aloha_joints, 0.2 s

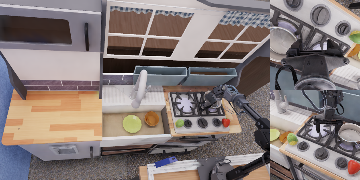R joints -3 10 19 4 62 -34, 306 -3 77, -3 7 -100, -48 88 7, 55. Camera -11 497 814, 47 -19 -86, -8 -98 18
[-0.052, 0.175, 0.338, 0.074, 1.074, -0.595, 0.98]

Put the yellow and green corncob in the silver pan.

[0.043, 0.111, 0.408, 0.054, 1.043, -0.527, 0.99]
